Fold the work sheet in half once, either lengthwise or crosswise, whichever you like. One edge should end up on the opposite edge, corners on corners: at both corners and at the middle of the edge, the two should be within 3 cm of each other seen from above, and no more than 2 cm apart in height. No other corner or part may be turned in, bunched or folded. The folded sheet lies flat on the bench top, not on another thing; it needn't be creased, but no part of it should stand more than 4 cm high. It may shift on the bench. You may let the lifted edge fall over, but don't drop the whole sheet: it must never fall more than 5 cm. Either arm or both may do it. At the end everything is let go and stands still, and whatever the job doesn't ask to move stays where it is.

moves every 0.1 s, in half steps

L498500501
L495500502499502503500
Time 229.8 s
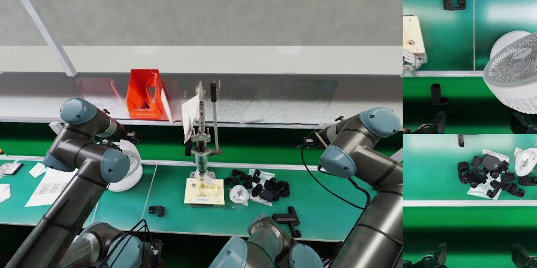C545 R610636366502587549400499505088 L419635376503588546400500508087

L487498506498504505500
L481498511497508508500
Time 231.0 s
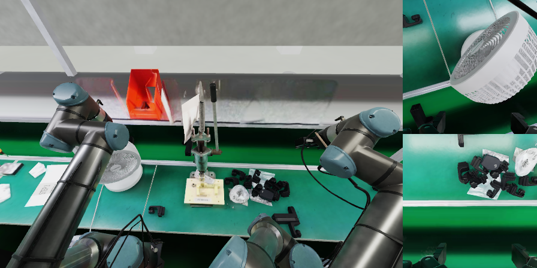C545 R610636366502587549400499505088 L399634384493593537407481531087

L368506532478538525500
L357510528477540523500
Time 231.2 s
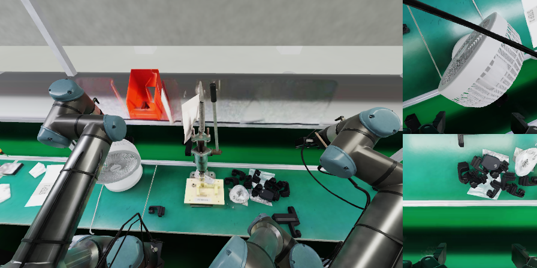C545 R610636366502587549400499505088 L391634386491594534411477539087

L347514524477542521500
L338518519476542519500
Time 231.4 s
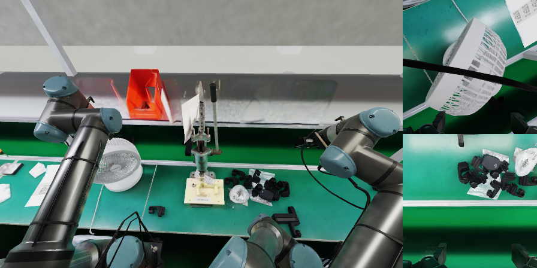C545 R610636366502587549400499505088 L382635388489595530415475547087

L330522511475544518500
L322526504474544516500
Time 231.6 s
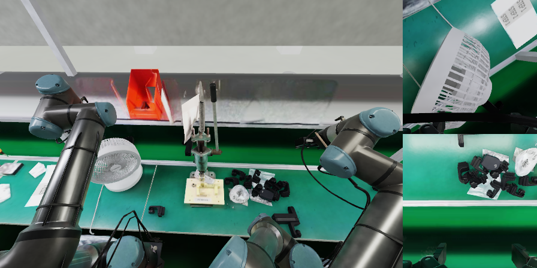C545 R610636366502587549400499505088 L375636389488595527420475554087

L317530495473546514500
L313534486472546510500
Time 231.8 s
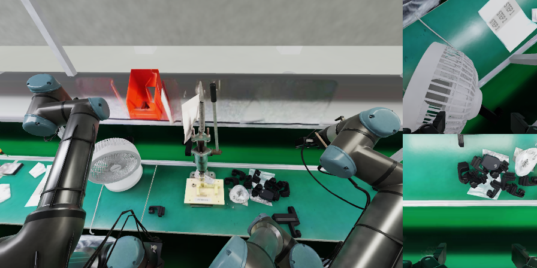C545 R610636366502587549400499505088 L361638389487597522428476564087

L309538477473546508500
L308540466474546505500
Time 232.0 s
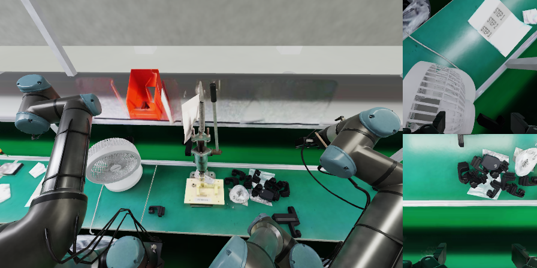C545 R610636366502587549400499505088 L353639388487597519433478571087

L308544455475546502500
L308548447478546499500
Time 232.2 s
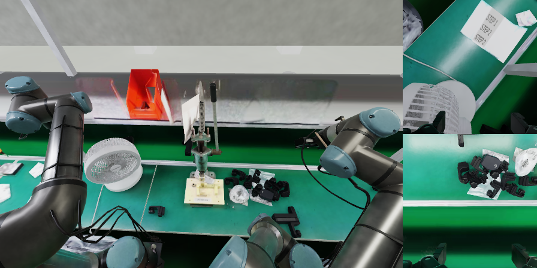C545 R610636366502587549400499505088 L338643386488598513442482579087

L311550437479544498500
L316554428481544495500
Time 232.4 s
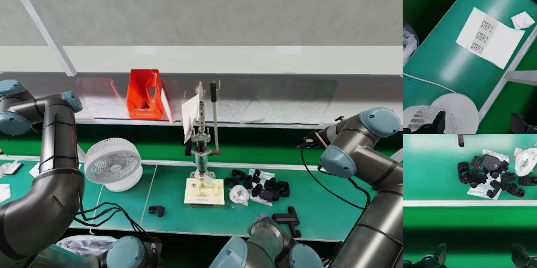C545 R610636366502587549400499505088 L327645382489599510450486585087

L323554420482542495500
L331556415484540494500
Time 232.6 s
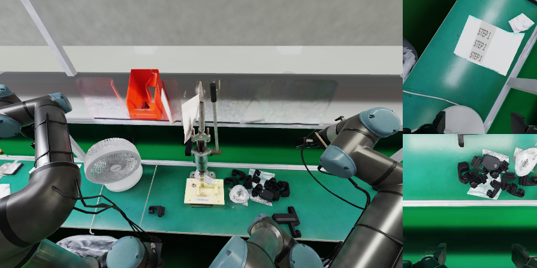C545 R610636366502587549400499505088 L316649378491599507457490590087

L341556411486538493500
L351554408488536492500
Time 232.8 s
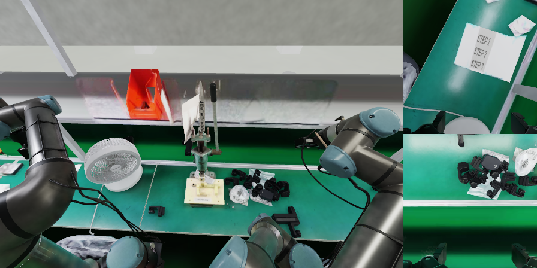C545 R610636366502587549400499505088 L307652372493600505465493593087

L361552408490534491500
L376550410492532491500
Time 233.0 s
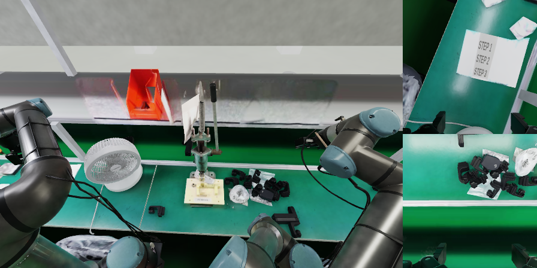C545 R610636366502587549400499505088 L298655367495600503472496596087

L388546414494528492500
L401544419494526492500
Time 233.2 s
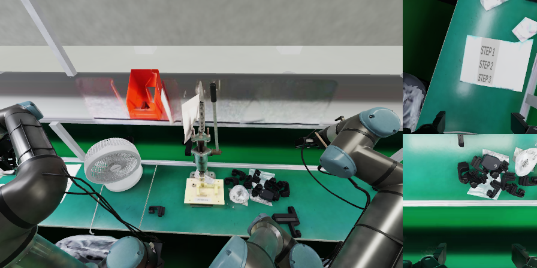C545 R610636366502587549400499505088 L291658362497600501478498597087

L416538428495522493500
L431532438498518495500
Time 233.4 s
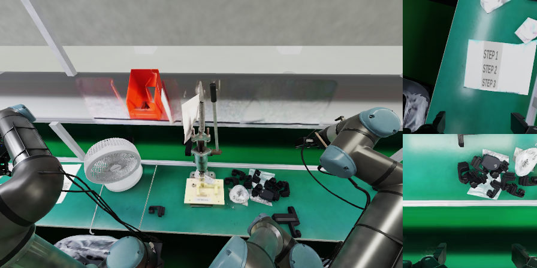C545 R610636366502587549400499505088 L286660357498600501482499598087

L445526450498514495500
L462518464498510496500
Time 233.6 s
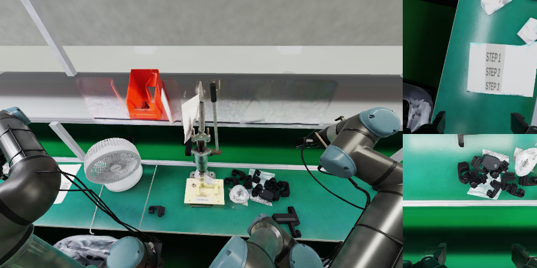C545 R610636366502587549400499505088 L282662354499600500485500599087

L476512476499506498500
L485508487
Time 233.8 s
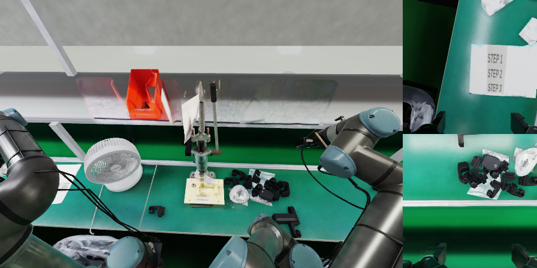C545 R610636366502587549400499505088 L281663352500600500487500599087

L492504492
L495502498
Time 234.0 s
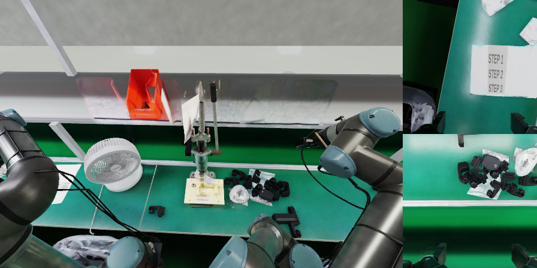C545 R610636366502587549400499505088 L280663352500600500487500599087

hold
hold
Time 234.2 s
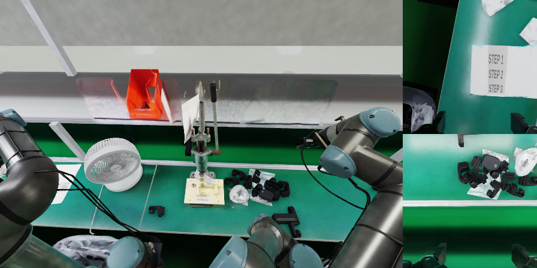C545 R610636366502587549400499505088 L280663352500600500487500599087

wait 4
L495516502
L478560505
L458622510500502500500
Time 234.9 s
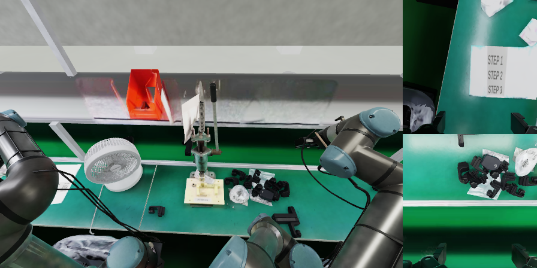C545 R610636366502587549400499505088 L279666352500600500487500599087

L442696508
L432758504500504500500
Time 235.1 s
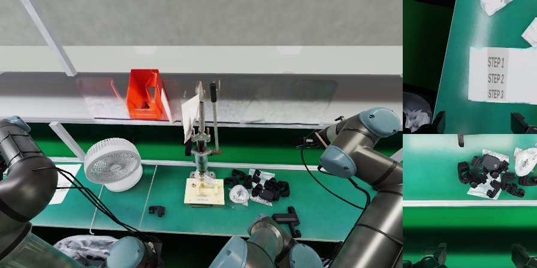C545 R610636366502587549400499505088 L276672353500600500488500599087

L447718499
L453746488
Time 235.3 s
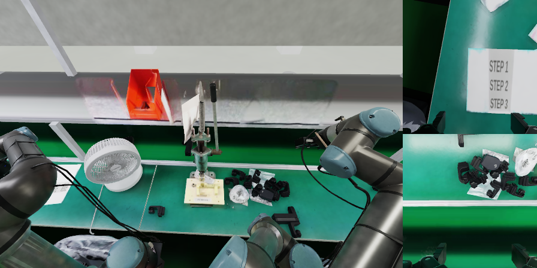C545 R610636366502587549400499505088 L272687353500600500488500599087

L464758479499504498500
L475706478
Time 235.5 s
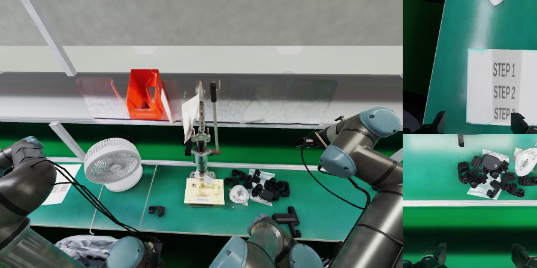C545 R610636366502587549400499505088 L269705352500600500489500599087

L485712472
L494692467
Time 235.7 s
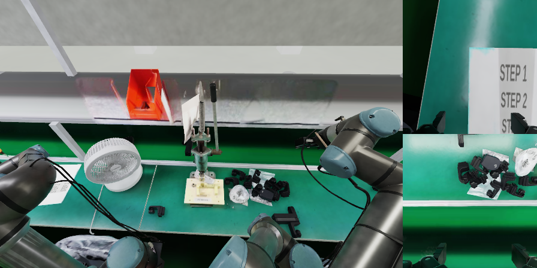C545 R610636366502587549400499505088 L267717351500600500490500599087

L500660470
L503616477
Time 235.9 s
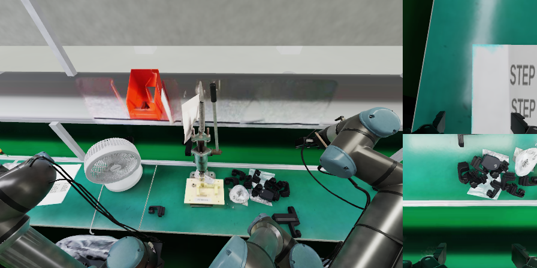C545 R610636366502587549400499505088 L267728349500600500490500600087

L504572485
L503538492
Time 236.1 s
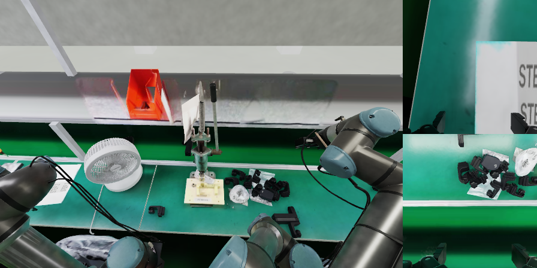C545 R610636366502587549400499505088 L267733348500600500490500600087

L502520495
L503510497
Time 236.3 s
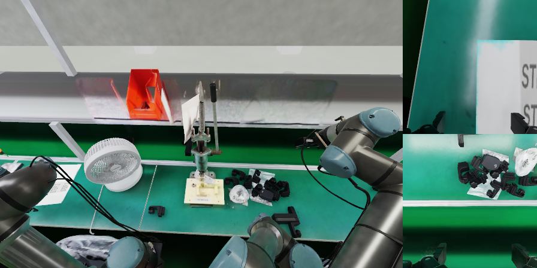C545 R610636366502587549400499505088 L267734348500600500490500600087

L501504497
hold
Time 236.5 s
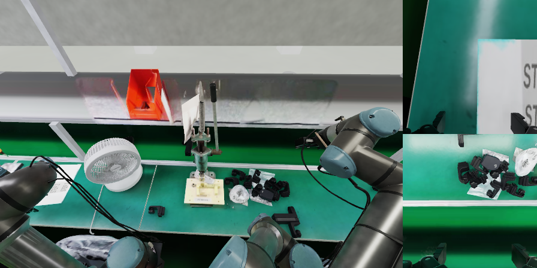C545 R610636366502587549400499505088 L267735348500600500490500600087

hold
hold
hold
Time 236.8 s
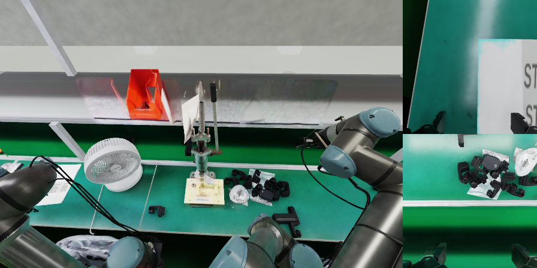C545 R610636366502587549400499505088 L267735347500600500490500600087

L500500500500502500464
L500502500500502500464
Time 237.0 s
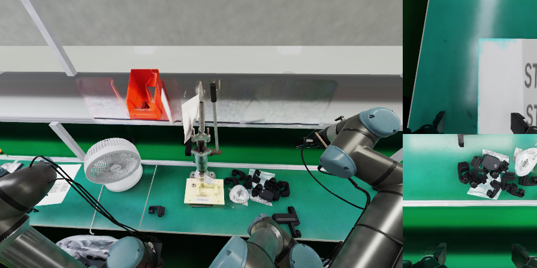C545 R610636366502587549400499505088 L268735347501600500490500600087

L498504501501502502464
L498506501
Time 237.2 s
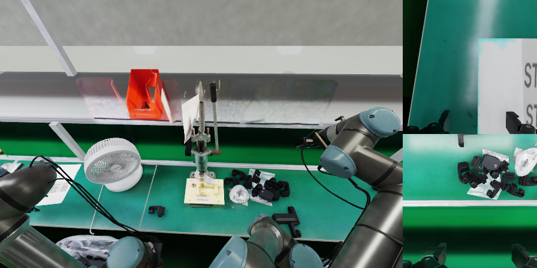C545 R610636366502587549400499505088 L268735347501600500491500600077

L497508499501500502474
L499508498500500500489
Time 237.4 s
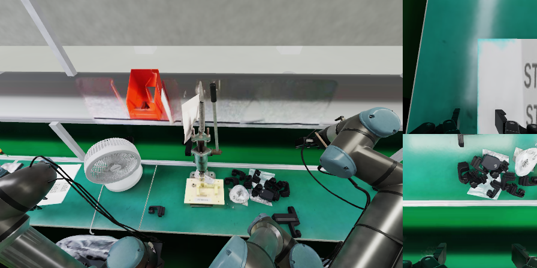C545 R610636366502587549400499505088 L267735347500600500491500600051

L499508498
L499508498500500500475
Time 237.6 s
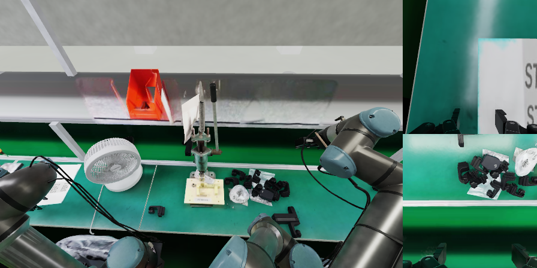C545 R610636366502587549400499505087 L267736347500600500491500600051

L499508498500502500475
L500508500500502500475
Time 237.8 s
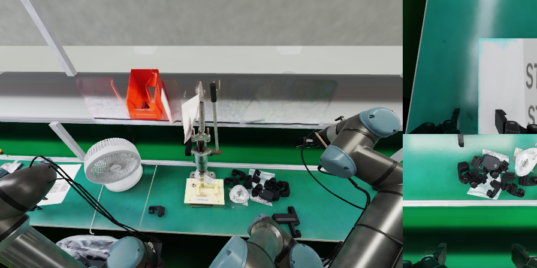C545 R610636366502587549400499505087 L267736347500600500491500600046

L500510500
L500510500500500500485
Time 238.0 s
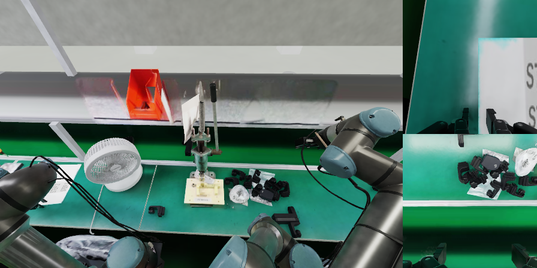C545 R610636366502587549400499505087 L267736347500600500492500600027

L500508500
L500506500500500500474
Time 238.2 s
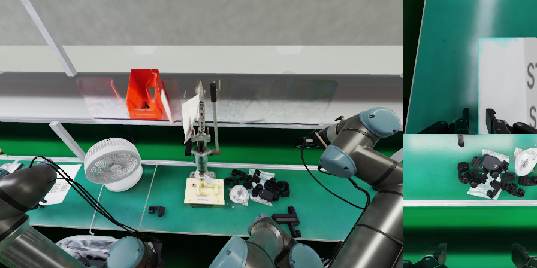C545 R610636366502587549400499505087 L267737347500600500492500600026

L500504500500500500474
L500504500500500500474
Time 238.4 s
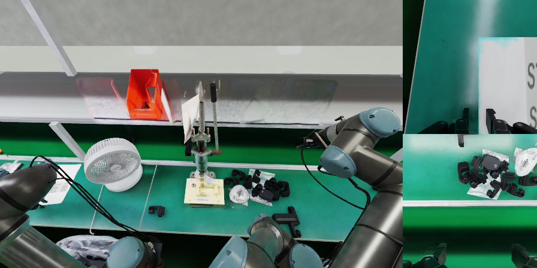C545 R610636366502587549400499505087 L267737347500600500492500600021

hold
L500502500500500500483
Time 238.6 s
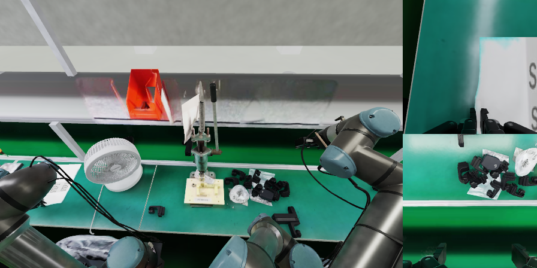C545 R610636366502587549400499505087 L267738347500600500492500600009

L500500500500500500492
L500500500500500500492
L500498500500500500492
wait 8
L499480498
L499460494501498502492
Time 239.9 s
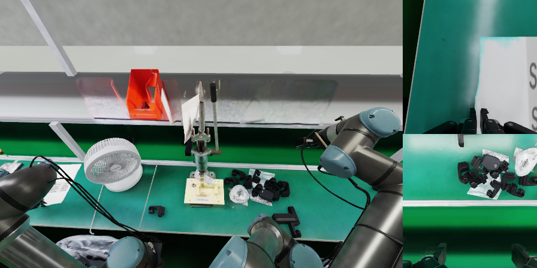C545 R610636366502587549400499505087 L268737347501600500492500600009

L500430485
L501406478
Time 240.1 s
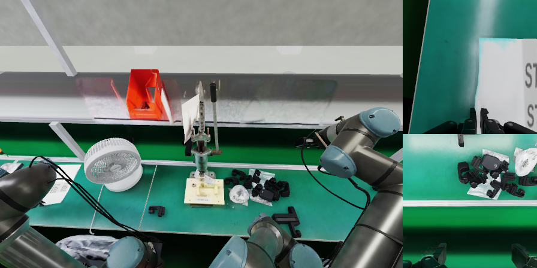C545 R610636366502587549400499505087 L268734346500600500491500600009

L503390466
L504382459
